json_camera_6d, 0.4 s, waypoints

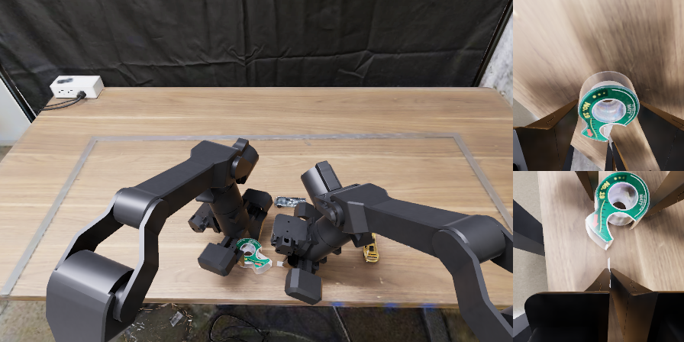R 62 182 660, -45 56 70, 17 -71 68, 0. L -18 162 678, 24 74 63, 47 -65 60, 52. Camera 621, -1 -70 -72
{"right": {"position": [0.062, 0.182, 0.660], "rotation": [-0.877, -0.425, -0.223, 0.174, -0.715, 0.677], "gripper": 0.000}, "left": {"position": [-0.018, 0.162, 0.678], "rotation": [-0.850, -0.153, 0.504, 0.470, -0.651, 0.596], "gripper": 0.052}}

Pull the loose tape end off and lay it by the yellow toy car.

{"right": {"position": [0.086, 0.179, 0.649], "rotation": [-0.878, -0.420, -0.230, 0.166, -0.717, 0.677], "gripper": 0.000}, "left": {"position": [-0.018, 0.162, 0.677], "rotation": [-0.850, -0.154, 0.504, 0.470, -0.652, 0.594], "gripper": 0.041}}
